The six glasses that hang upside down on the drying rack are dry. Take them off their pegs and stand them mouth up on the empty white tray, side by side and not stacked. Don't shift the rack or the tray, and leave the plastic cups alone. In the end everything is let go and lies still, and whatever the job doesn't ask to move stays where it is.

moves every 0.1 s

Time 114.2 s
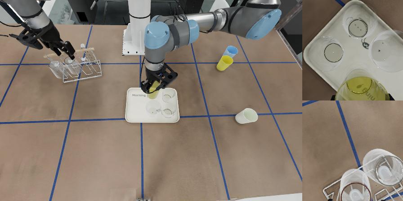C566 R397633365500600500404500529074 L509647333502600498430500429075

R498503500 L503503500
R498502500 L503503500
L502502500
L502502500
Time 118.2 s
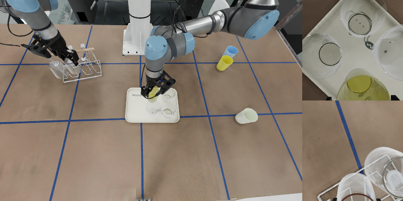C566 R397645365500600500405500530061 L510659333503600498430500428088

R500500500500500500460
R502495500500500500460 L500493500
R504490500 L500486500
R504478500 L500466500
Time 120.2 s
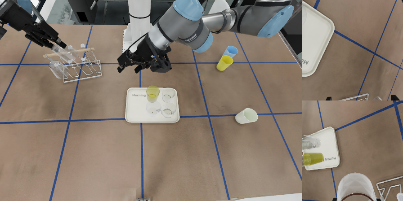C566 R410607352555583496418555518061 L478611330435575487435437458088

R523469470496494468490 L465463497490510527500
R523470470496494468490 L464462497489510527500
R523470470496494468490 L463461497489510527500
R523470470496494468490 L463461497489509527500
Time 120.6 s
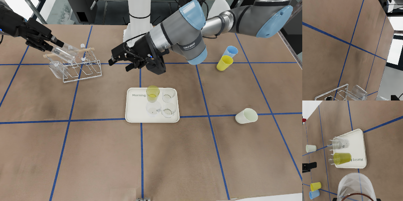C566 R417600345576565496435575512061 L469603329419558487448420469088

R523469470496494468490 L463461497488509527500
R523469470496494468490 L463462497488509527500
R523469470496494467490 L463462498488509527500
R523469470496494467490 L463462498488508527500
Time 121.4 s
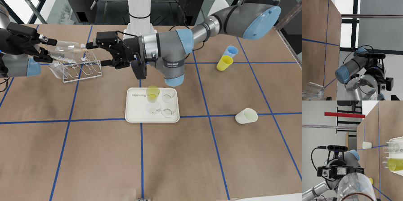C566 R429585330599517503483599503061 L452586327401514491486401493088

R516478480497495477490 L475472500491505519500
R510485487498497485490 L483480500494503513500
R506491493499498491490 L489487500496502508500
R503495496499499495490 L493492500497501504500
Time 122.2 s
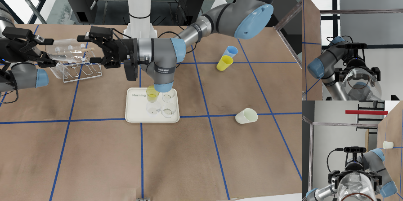C566 R432580326600500506500600500061 L447580327400500494500400500088

L499498500
hold
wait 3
R502500501 L499501500
R503500501 L497501500
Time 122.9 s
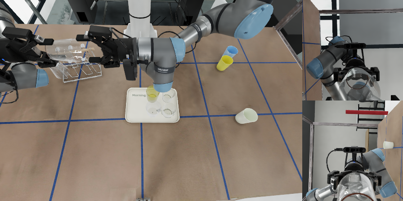C566 R432580326600500506500600500061 L446580327400500494500400501088

R505500501 L496501500
R505500501 L495502500
R505500500 L494502500
R505499500 L494501500
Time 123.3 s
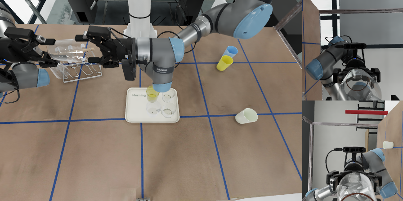C566 R433581326600500506500600500061 L445580327400500494500400501088

R505499500 L495501500
R505499500 L495500500
R505499500 L496500500
R505499501 L496500500
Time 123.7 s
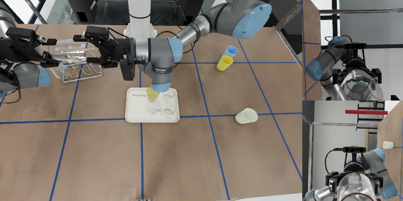C566 R434581326600500506500600500061 L444580327400500494500400500088

R505499501 L496500500
R505499501 L495501500
R504499500 L496501500
R504499500 L496501500
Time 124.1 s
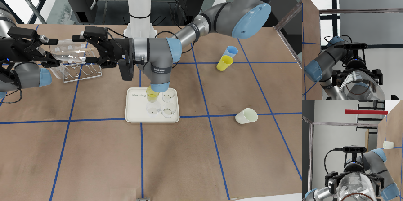C566 R435581326600500506500600500061 L443580327400500494500400500088

R504499500 L496500500
R504499500 L496500500
R504499500 L497500500
R503499500 L498500501500500501460
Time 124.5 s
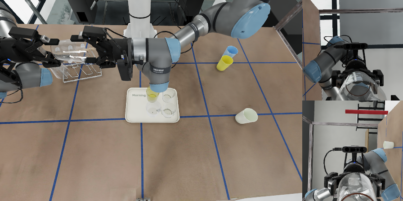C566 R436581326600500506500600500061 L443580327400500494500400500088

R502499500 L499500501500500501460
L499500501500500501460
hold
L500500500501500500460
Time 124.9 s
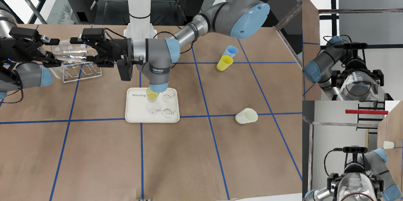C566 R436581326600500506500600500061 L442580327400500494500400501072

L499500500501500500460
L500500500501500500460
L499500500500500500460
R500500501500500500520 L500500500
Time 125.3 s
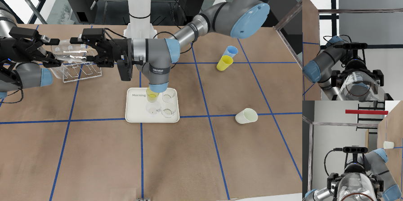C566 R436581326600500506500600500061 L442580327400500494500400500072

R500500501500500500520
R500500501500500500520
R499500500500500500520 L501500500
R493500500500500500520 L507501500
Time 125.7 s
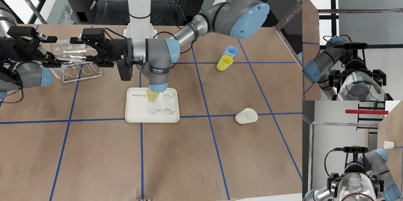C566 R436580326600500506500600500078 L442580327400499494501400500072

R487501499500500500506 L513501500501500499490
R481501499 L519502500
R480501499 L520503499
R480504501500501505500 L520507497503499494490
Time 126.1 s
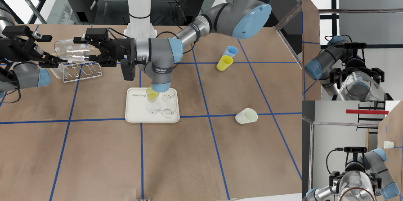C566 R433580326600500506500600500081 L445580327400500494500400500072

R480507503500502509500 L519512496505498490490
R479509504500502512500 L519516495506497487490
R481509505499502513500 L518516495506497486490
R482511506499502513500 L517518494507497486490
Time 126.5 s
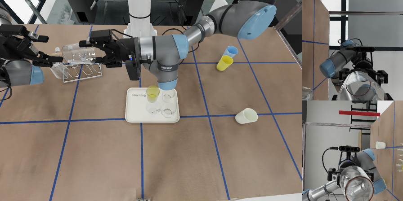C566 R429582327600508505492600500081 L449583327401509493491400495072

R483513508499502514500 L516519494507497485490
R483514509499502515500 L515521493508496484490
R484514509499502514500 L514520494507496485490
R484514509499502514500 L514521493507496485490
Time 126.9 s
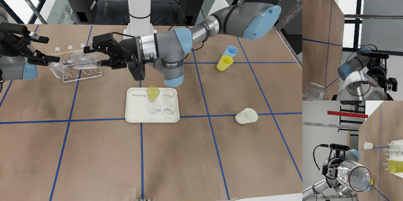C566 R425586329598520503480598499081 L452587326403522491479403489072

R484515509499502514500 L514521493507496485490
R483515510499502515500 L515522493508496484490
R484514509499502514500 L514520494507496485490
R484514509499502514500 L514521494507496485490
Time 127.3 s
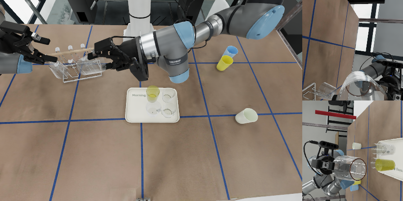C566 R422589331595532501469595498081 L454592324407534490468407482072

R484514510499502514500 L515521493507495485490
R483515510499502515500 L515522493507495485490
R485514509499502514500 L514520493506495486490
R484514510499501514500 L515521493506495485490
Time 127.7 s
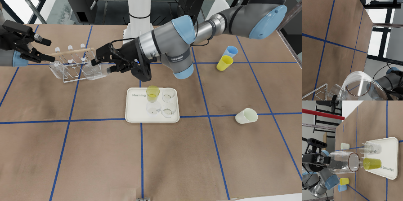C566 R418593334590543499457590498081 L457597323412546489458413475072

R484515510499501514500 L515521493506495485490
R483515510499501515500 L515522493507495484490
R484514510499501514500 L514520494506495485490
R484514510499501514500 L515521494506495485490
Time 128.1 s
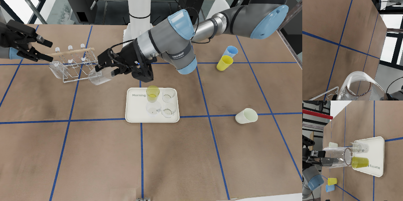C566 R415596336585553498447585497081 L460602322419557488449420469072

R484514510499501514500 L515521494506495485490
R483515510499500515500 L516522494507495485490
R485514510499500514500 L515520494506495486490
R484515510499500514500 L515520494506495485490
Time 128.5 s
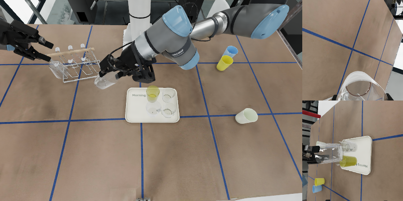C566 R411600338578563497437578497081 L463607320427567488441429462072

R484515511499500514500 L514519494506495485490
R484515511499500515500 L514519493506494485490
R485514510500500514500 L512517494506495486490
R484514510500500514500 L513517494506495486490
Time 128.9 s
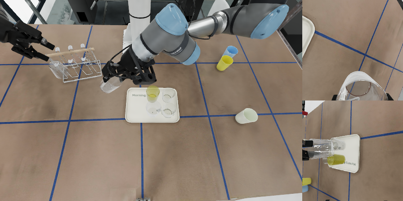C566 R407603340570571496428570496081 L466612319436576489434439456072

R484515511500500514500 L513518494505495485490
R483515511500500515500 L514518494505494485490
R485514510500500514500 L513517494505495486490
R484515510500500514500 L513518494505494486490
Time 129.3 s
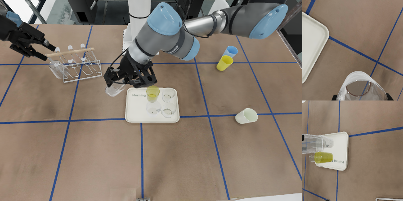C566 R404607343561579496421561496081 L469617318446584490430449451072

R484515511500500514500 L512518495505494485490
R484515511500499515500 L513520495506494484490
R485514511500499514500 L512519495505494485490
R484514511500499514500 L513519495505494485490
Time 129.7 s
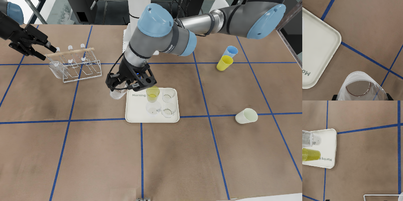C566 R400610345551586496414551495081 L471621316458590491427460445072

R484515511501499515500 L513520495505494485490
R483515511501500515500 L513520495505494485490
R484514510501500514500 L512519495505494486490
R484514510501500514500 L512519495505494485490
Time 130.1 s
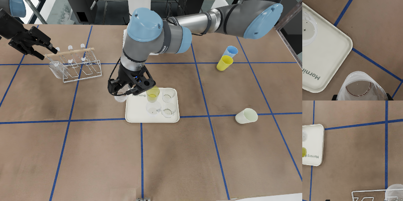C566 R397614347540591497409540495081 L474626315469595493425472440072

R484514511501499514500 L513519495505493485490
R483515511501499515500 L513520495505493484490
R484514510501499514500 L512519495505493485490
R484514510501500514500 L513519495504493485490
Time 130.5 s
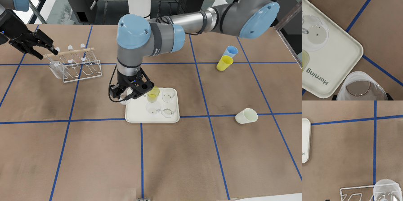C566 R393617350529596497404529495081 L477631314482598496426484435072

R484514511501500515500 L513519495504493485490
R483514511502500515500 L513520495504493484490
R484513510502500514500 L512518496504493485490
R485513510502500514500 L512519496503495489490
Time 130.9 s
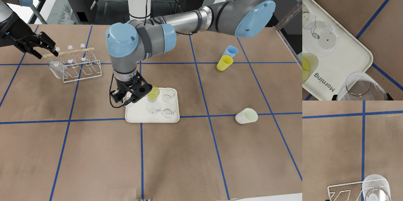C566 R389620352519598498402519495081 L480635313493600498428494431072

R485513510502500514500 L512519495502496492490
R485514511501500514500 L512519495501498495490
R485513510501499514500 L511518495501498497490
R486513509501499511500 L510517495
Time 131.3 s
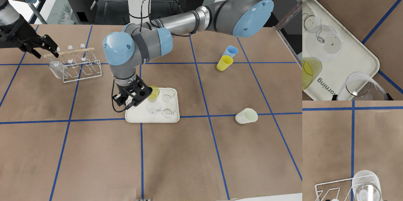C566 R385624355506600500400506495081 L482640311500600500430500428072

R488512508501499508500 L509516495
R489511507501500505500 L510515496
R490510507 L510515496
R491509506 L511515497
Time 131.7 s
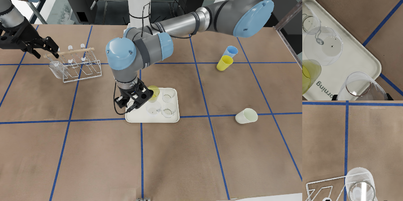C566 R383626356501600500400501495081 L484643310500600500430500428072

R492509506 L510513497
R493508505 L509511497
R494508504 L508511497
R495508503 L507510498
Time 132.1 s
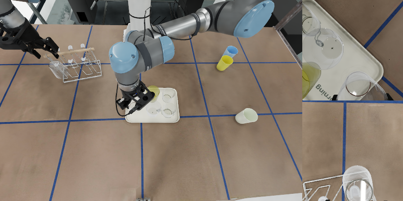C566 R381628358500600500400500495081 L485646310500600500430500428072

R496508502 L506510498
R497508501 L506509498
R497508501 L505509499
R497507501 L505508499
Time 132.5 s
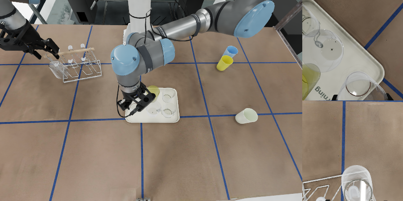C566 R381630358500600500400500495081 L486647309500600500430500428072

R497506501 L505508499
R497506501 L505507500
R498505500 L504507500
R498505500 L504507500
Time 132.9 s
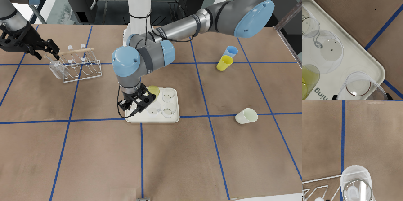C566 R381631358500600500400500495081 L486648309500600500431500428072

R498505500 L504507500
R498505501 L504507500
R498505501 L504507500
R498505501 L504507500
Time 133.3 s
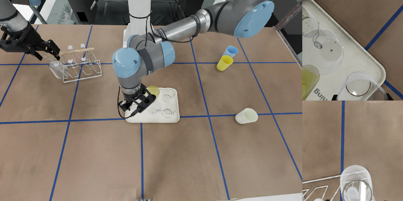C566 R380632358500600500400500495081 L486649309500600500431500428072

R498505501 L504507500
R498505500 L505506499
R498505500 L505506499
R498504500 L504506500
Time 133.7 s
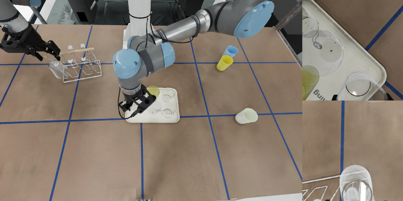C566 R380633359500600500400500495081 L486650309500600500431500428072

R498503500 L504505500
R498502500 L504504500
R498502500 L504503500
R498501500 L503503500
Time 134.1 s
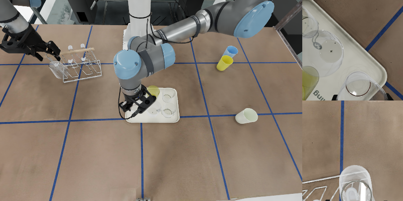C566 R380633359500600500400500495081 L487651309500600500431500428072

R499501500 L503502500
L502502500
hold
hold
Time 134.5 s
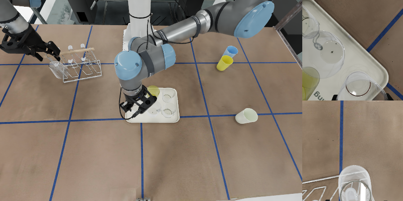C566 R380634359500600500400500495081 L487652309500600500431501428072

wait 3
R500504500 L500503500
R500508500 L500507500
R500512500 L500511500
R500514500 L500513500
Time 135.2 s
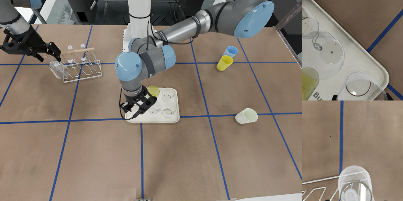C566 R380635359500600500400500495081 L488652309500600500431500428072

R500514500 L500514501
R500513500 L500514500
R499511500 L500512501
R499510500 L500511500
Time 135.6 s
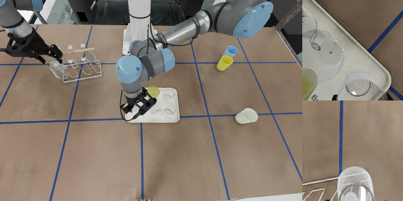C566 R380638359500600500400500495081 L488656309500600500431500428072

R499510500 L499509501
R500509500 L499509500
R500509500 L499508500
R500508501 L499507500
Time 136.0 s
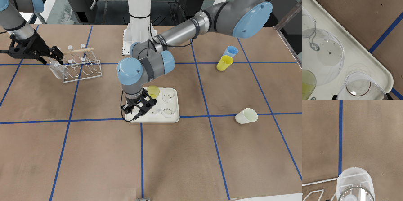C566 R380640358500600500400500495081 L488658309500600501431501428072

R500507500 L499506500
R500506500 L498505500
R499506500 L498504500
R499505500 L498504501
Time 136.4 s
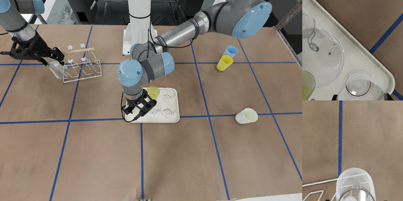C566 R380642359500600500400500495081 L488660309500600501431501428072

R500505500 L498503501
R500505500 L498503500
R500505500 L498503500
R500504500 L498503500
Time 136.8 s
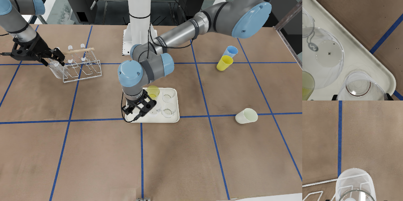C566 R380643359500600500400500495081 L488661309500600501431501428072

R500504500 L498503500
R500504500 L497502500
R500504500 L497502500
R500504500 L497502500
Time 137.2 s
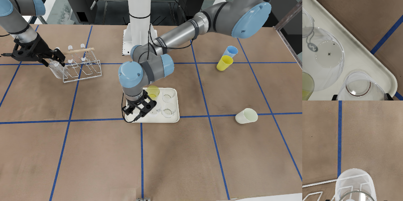C566 R380644359500600500400500495081 L488662309501600501431501428072

R500504500 L497502500
R500503500500500500460 L497501500499501501516
R500502500500500500460 L497500500499501501516
R500501500500500500460 L497499500499501501516
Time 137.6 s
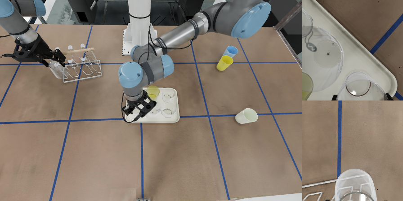C566 R380645359500600500400500495077 L488663309500600500431500428072

L498500501500501500516
R500500500500500500460 L499500501500500500516
R500500500500500500460
R500500500500500500460
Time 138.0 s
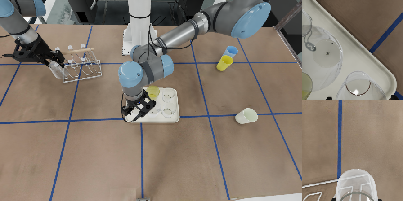C566 R380645359500600500400500495065 L488663309500600500430500428088

R500495500500500500460 L499493500
R500490499 L500485500
R500478499 L499466500
R501467499 L500448499
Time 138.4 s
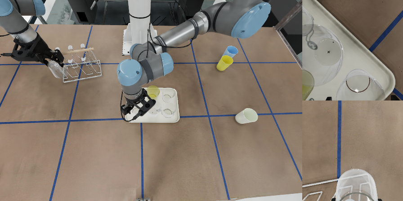C566 R379643358500600501400500495065 L487659310500600500430500428088

R501459499 L495432502498503507500
R501454499 L490423506497506513500
R501452500 L479421514495509519500
R501451500 L470422521494511523500
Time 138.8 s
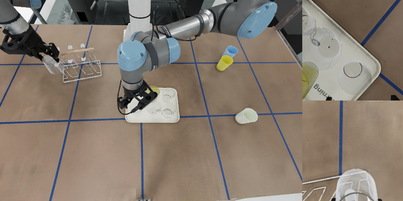C566 R379633358500600501400500495065 L484642311491600498428492431088

R504450499499500492490 L468432522493512526500
R507449498498500484490 L469442521492512527500
R515452494497500477490 L472451519492512527500
R522455491496500472490 L475456517491511527500
